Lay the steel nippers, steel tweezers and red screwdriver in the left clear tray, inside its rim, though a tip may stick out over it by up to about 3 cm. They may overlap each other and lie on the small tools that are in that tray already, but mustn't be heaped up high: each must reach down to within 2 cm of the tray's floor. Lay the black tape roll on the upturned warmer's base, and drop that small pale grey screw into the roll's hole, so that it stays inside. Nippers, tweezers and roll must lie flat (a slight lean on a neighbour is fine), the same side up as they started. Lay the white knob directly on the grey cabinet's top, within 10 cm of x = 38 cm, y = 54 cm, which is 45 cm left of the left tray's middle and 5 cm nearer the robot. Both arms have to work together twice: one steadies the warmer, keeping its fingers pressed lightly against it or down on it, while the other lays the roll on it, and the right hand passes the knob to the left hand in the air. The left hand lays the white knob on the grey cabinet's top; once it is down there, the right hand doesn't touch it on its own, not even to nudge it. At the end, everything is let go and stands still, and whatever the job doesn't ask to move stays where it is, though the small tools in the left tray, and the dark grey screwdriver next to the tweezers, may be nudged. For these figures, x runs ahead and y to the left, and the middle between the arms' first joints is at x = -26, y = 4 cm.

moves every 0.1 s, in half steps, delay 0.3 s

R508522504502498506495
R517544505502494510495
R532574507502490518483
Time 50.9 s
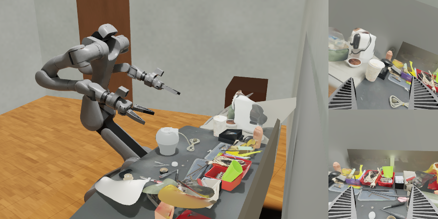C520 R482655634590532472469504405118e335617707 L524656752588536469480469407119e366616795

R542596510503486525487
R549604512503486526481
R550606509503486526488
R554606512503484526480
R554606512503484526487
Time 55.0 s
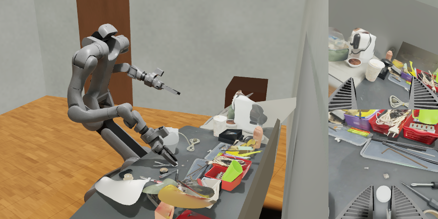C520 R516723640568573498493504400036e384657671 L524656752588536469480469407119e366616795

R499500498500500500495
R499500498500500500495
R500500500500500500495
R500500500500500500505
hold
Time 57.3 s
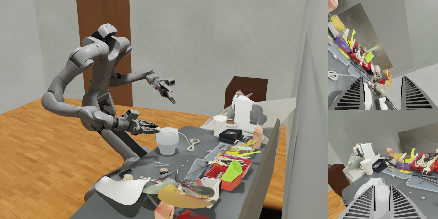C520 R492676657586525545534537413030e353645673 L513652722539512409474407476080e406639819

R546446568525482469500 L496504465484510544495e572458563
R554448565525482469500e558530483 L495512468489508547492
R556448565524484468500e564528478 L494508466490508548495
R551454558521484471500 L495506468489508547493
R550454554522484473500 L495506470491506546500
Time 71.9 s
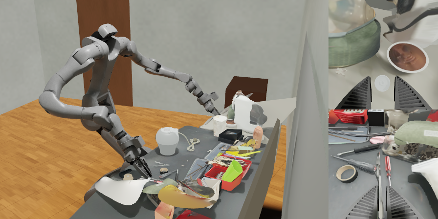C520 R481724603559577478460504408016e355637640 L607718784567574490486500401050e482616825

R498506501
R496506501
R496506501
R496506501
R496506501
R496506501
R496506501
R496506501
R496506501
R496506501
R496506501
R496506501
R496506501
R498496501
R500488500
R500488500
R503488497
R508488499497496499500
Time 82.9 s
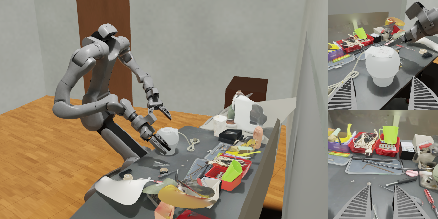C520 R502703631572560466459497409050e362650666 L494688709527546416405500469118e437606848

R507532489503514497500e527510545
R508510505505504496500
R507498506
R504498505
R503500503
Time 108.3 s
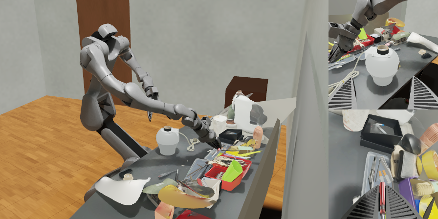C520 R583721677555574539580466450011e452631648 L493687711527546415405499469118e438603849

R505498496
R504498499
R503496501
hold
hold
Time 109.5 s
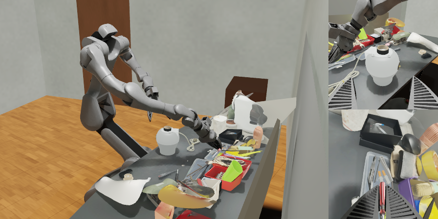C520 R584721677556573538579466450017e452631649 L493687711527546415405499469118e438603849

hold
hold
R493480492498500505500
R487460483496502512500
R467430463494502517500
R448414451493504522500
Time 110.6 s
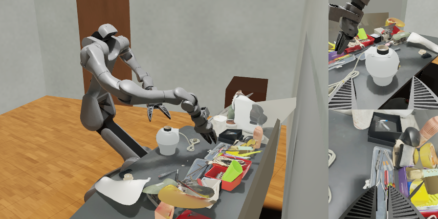C520 R569706667541585532584478450023e449624633 L493686711527546415405499469118e438603849

R395524441493504526500
R402548449493504526500
R418564456490506525500e491510499
R453564477492504520500
R478562499497502516500
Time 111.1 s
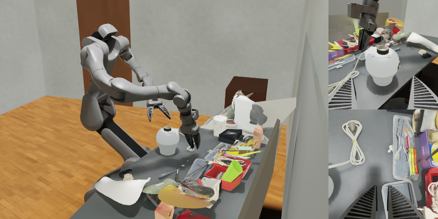C520 R541709653520595524586495449023e443620622 L493686711527546415405499469118e438603849

R495534508499500509500
R502508510
R502498506
hold
hold
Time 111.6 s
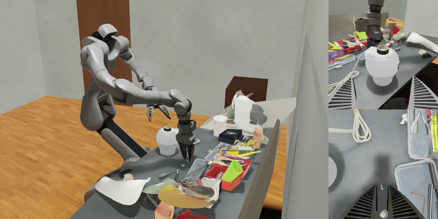C520 R533722648508598519584504446023e445622625 L493686711527546415405499469118e438603849

hold
R498502501500500500494
R498504501500500500494
R498508501500500500493
R501512502
R501512502
R499510503
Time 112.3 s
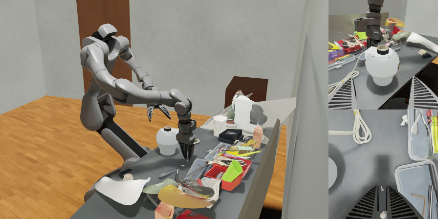C520 R533722648508598519584504446016e445622626 L493686711527546415405499469118e438603849

R499510503
R499510503
R500508500
R500506500e500494496
R498506501e500494496
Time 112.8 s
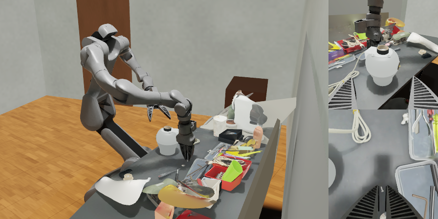C520 R533723649508598519584504446014e445622626 L493686711527546415405499469118e438603849

R504498500
hold
hold
hold
hold
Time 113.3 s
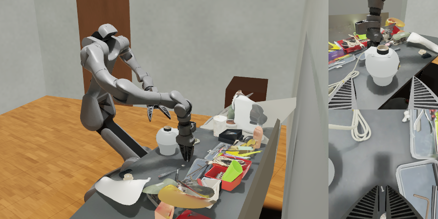C520 R532725648508598519584504446014e445622626 L493686711527546415405499469118e438603849

hold
hold
hold
R502502499
hold
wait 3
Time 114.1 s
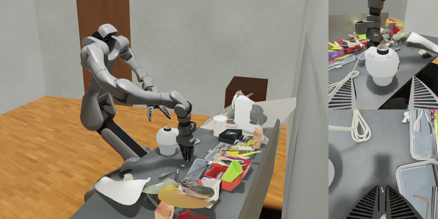C520 R533725649508598519584504446014e445622626 L493686711527546415405499469118e438603849

hold
hold
hold
R501502502
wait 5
R500502500
R500504500
hold
R498500501
hold
hold
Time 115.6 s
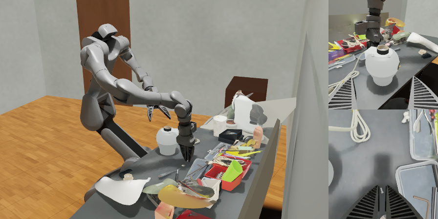C520 R533725649508598519584504446013e446622626 L493686711527546415405499469118e438603849

hold
hold
R497502499500500500495
R499502498500500500495
R500500500500500500495
R500500500500500500495
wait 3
R500500500500500500504
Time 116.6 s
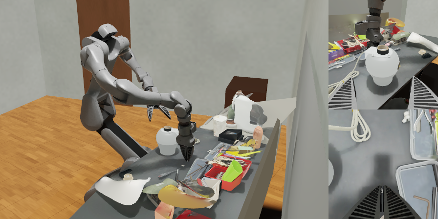C520 R533725649508598519584504446004e445622626 L493686711527546415405499469118e438603849

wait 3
R500484500
R498468501
R497450503502500499500
R498442505505502496500
R492424512508506493500
R484412514508506493500
R478410517508506493500
R478412517510506492500
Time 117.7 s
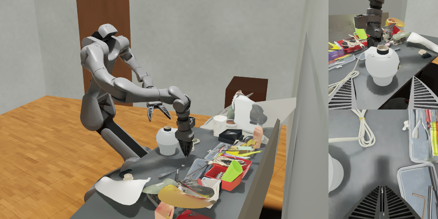C520 R531716651509597521584504446004e443619622 L493686711527546415405499469118e438603849

R478412517510506492500
R474416516509508495500
R470418522509508495500
R467422527508506493500
R453442539508506493500
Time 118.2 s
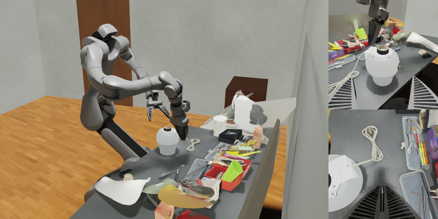C520 R526693656517594529582503442004e435615613 L493686711527546415405499469118e438603849

R441462547509506495500
R428496559509504497500e448514487
R425514562509504495500e443508483
R443518542506506493500
R457524527504504499500
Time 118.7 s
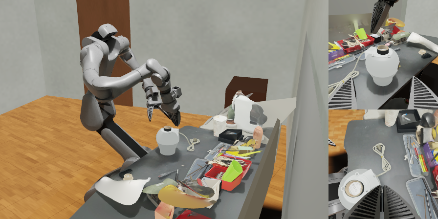C520 R516678667525590536579503438004e428615610 L493686711527546415405499469118e438603849

R465530521
R481526513
R492516507e486494492
R498504505e492488490
R507492495
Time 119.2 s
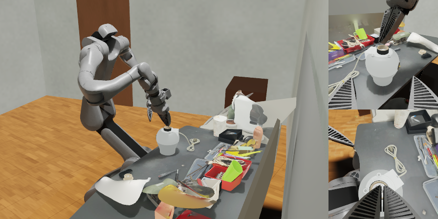C520 R505683676528588539577504436004e418619608 L493686711527546415405499469118e438603849

R506494498
R504496499
R504496499
hold
hold
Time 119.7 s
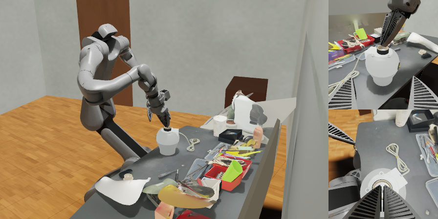C520 R504684677528588539577504436004e417618608 L493686711527546415405499469118e438603849

hold
hold
R498500501502500499514
R498500501502500499511
R496502501500500500507
hold
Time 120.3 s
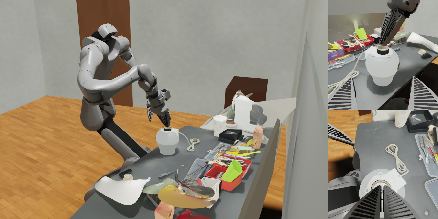C520 R505684677528588539577503436005e418618608 L493686711527546415405499469118e438603849

hold
hold
R497478491499500498506
R490458484500500500506
R479432472498500501540
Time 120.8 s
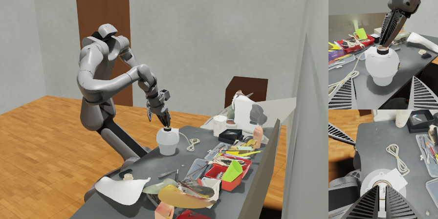C520 R504684677528588539577504436013e417617607 L493686711527546415405499469118e438603849

R474410463497500499540e482422462
R478422463497500499540e476422464
R494436462497502497528
R495466481499500498516
R501486491499500498505
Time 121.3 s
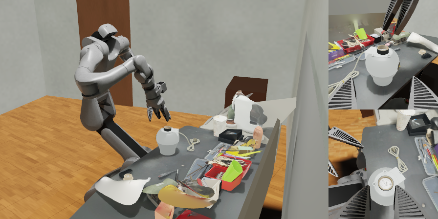C520 R499670673527588540577505437058e415609603 L493686711527546415405499469118e438603849

R503496497
R504498499
R504498499
R504498499
R504498499
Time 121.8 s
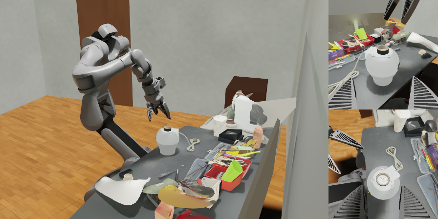C520 R497664670528588539577504436078e412602600 L493686711527546415405499469118e438603849

hold
hold
hold
hold
hold
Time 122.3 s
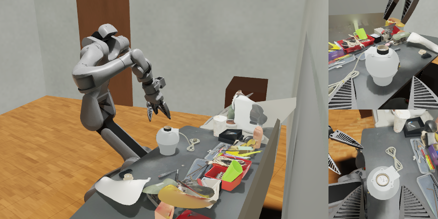C520 R498664670528588539577504436078e413602600 L493686711527546415405499469118e438603849

hold
hold
hold
hold
hold
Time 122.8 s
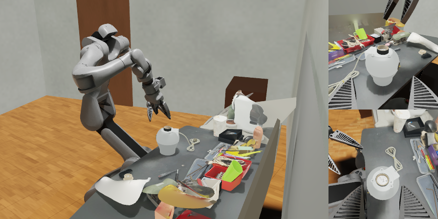C520 R498664669528588539577504436078e413602600 L493686711527546415405499469119e438603849

done
